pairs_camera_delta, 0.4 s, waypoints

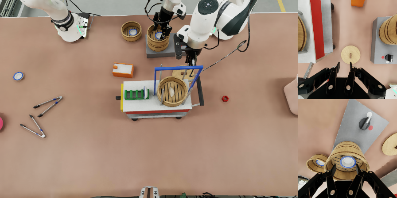R 56 -399 1005, -28 48 83, 51 81 -29, 74. L 211 -185 882, 3 38 92, -4 -92 38, 39. Camera 933, -2 -35 -94

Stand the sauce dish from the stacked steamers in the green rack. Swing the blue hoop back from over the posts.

R: position x=+7 y=+5 z=+10 rotation rx=-1.0 ry=+0.0 rz=-0.1 grip=+1 | L: position x=-2 y=-20 z=-68 rotation rx=-0.8 ry=-0.1 rz=+0.4 grip=+22
